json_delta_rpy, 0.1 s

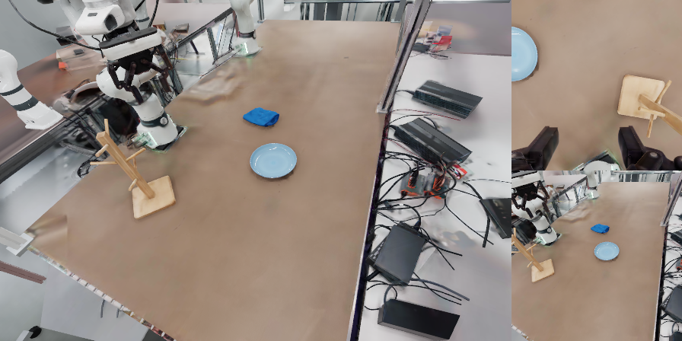R 190 337 408, 1 -1 -100, 86 -51 1, 62. Camera 588 880 734, -55 -35 -76, -41 91 -11

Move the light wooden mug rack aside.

{"arm": {"position": {"x": 6.3, "y": -6.0, "z": -1.6}, "rotation": {"roll": 0.0, "pitch": -0.2, "yaw": -0.9}, "grip": 0.92}}
